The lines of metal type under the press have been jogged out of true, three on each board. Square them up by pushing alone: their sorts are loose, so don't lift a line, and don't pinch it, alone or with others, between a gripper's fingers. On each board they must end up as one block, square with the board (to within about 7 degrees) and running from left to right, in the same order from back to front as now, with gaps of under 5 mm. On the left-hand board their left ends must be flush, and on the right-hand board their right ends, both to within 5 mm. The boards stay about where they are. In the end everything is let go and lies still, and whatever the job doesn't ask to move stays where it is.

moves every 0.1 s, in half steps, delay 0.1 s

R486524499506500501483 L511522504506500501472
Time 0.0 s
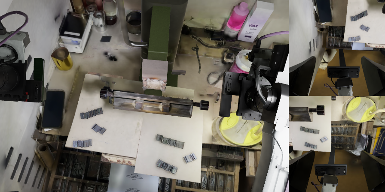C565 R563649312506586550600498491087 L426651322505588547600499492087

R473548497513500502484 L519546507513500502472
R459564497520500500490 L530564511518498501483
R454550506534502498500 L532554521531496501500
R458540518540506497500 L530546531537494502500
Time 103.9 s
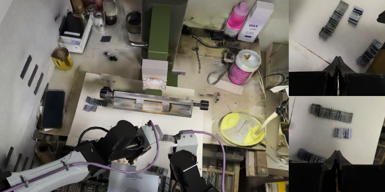C565 R529711294493567574600500510000 L506711303571563533542500409000

R504502497 L498504498
R504502497 L498504498
R504502497 L498504498
R504502497 L498504498
R504502497 L498504498
R504502497 L498504498
R504504497 L498504498
R504504497 L498504498
R501496496500504498529 L482496499500490502526
R497490494500504500529 L466490502500480500526
R486490490502510500522 L443490500500464500520
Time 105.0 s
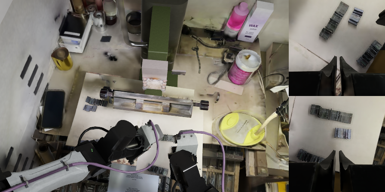C565 R529710294493566575600500510017 L506710303571562534543500410015

R481492485504516501500 L422504498496454503500
R478494482504520501500 L406526495493446507500
R486500480504528499500 L401538493490444510500
R491502483504532497500 L399538494489442508500
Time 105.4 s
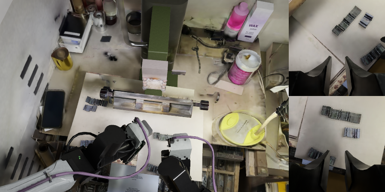C565 R523708292492563577600501509028 L498705305566557550560500420025

R493502483506534497500 L398536496491440508500
R495500485508534497500 L398534496493440507500
R496498487509534496500 L395536494494440509500
R496496487511534496500 L395536492492440510500
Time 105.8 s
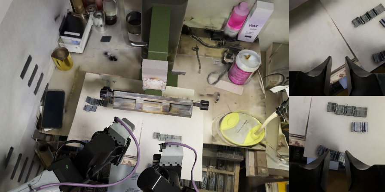C565 R518709289499562578600501500028 L486705306551556565579498439025

R498498486511534496500 L395536490492440510500
R500496486511534496500 L395538490492440510500
R501496486511532494500 L392540489492440512500
R501496486513532492500 L392540487492440514500
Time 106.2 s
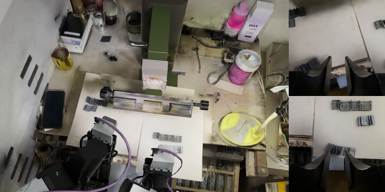C565 R512709287506560580600502490028 L477705307535555575591496460025

R503494485513528492500 L392540489494442513500
R517496491510524490500 L412538487494454513500
R525506493510518490500 L422546485494462513500
R530514497508514486500 L430552486492468514500
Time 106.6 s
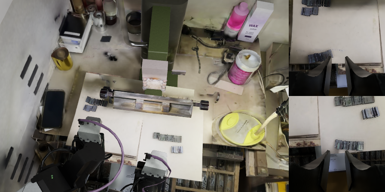C565 R507709285515557580597505478028 L466706307515556582599495485025

R528518495505510485500 L436554485494472513500
R528520497505508483500 L447552487494480513500
R528518497503504483500 L457550489494484513500
R530518499503502483500 L464548490496490511500
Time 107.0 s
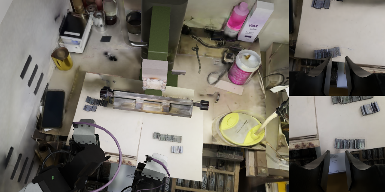C565 R507712284519556580596506473028 L461710306507557582600496495025

R530516499503502483500 L470540493497490509500
R530518499503502485500 L475536494499492508500
R530522499503500483500 L479532498499492508500
R530522499503500483500 L479532498499494508500
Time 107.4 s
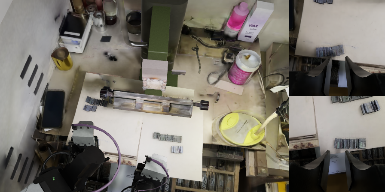C565 R507713284520556580596506473028 L460713305505558582600497496025

R530522499503500483500 L479534496499494506500
R530518499503500483500 L479528496499494506500
R530514499503500485500 L479524496499494506500
R530510499503500485500 L479520496499494506500
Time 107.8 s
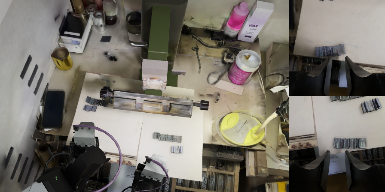C565 R507715284520556580596505473028 L459715305504558581600498496025

R530510499503500483500 L479520496499494508500
R532510498503500483500 L477522494497494509500
R532510498503500483500 L477522494497494509500
R528508497501500486500 L479518494499494506500
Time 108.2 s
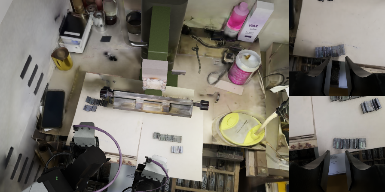C565 R508716284520555581596505473028 L459716305503558581600498497025

R520502498500500488500 L485510497499496504500
R514500500501500492500 L492504499
R514500498499500492500
R512500498499500494500
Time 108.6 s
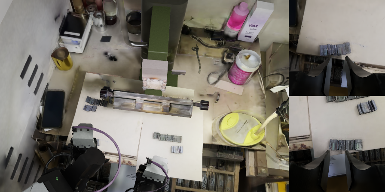C565 R509716284522554581596502473028 L457718305500559581600501499025

R508500497
R504500499
hold
hold
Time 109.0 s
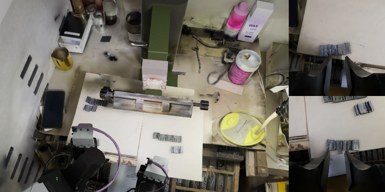C565 R511716284523553581596500473028 L457718305500559581600501499025

hold
R502508500500498498500 L498508502500500502500
R506516501 L497516505
R504522501 L499520504
R494524503 L501520504
R483520505501498508500 L505514503
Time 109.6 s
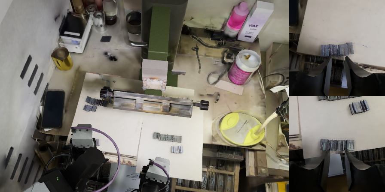C565 R513719283525553581596495473028 L456720305499559581600501501025

R481518505502498510500 L507510505
R481514505502498510500 L504512501
R481512505502498510500 L504512499
R481508505501498508500 L504510499
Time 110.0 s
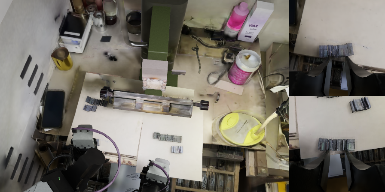C565 R514721284525553581596495473028 L456721306499557582600500501025

R482508503499498506500 L502510498
R487508506498496502500 L502510500497504505500
R492510510496496501500 L501510504497506507500
R497510515 L500510512497508505500
